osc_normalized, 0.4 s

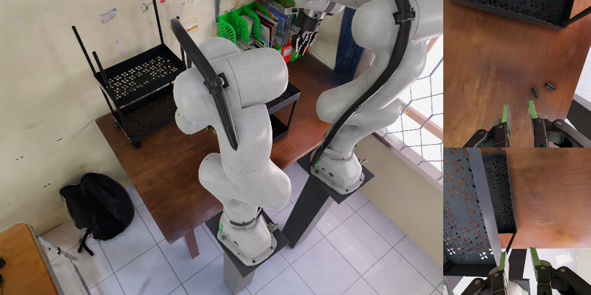R 392 -364 390, 0 22 -98, 1 -98 -22, 36. L 369 99 232, 3 -17 -99, -93 -36 3, 30. Camera -285 499 1219, 46 -32 -83, -57 -82 -1

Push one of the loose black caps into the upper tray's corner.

[-0.113, -0.200, 0.089, 0.185, -0.002, 0.011, 0.18, -0.147, 0.052, -0.319, 0.265, 0.126, 0.128, 0.32]
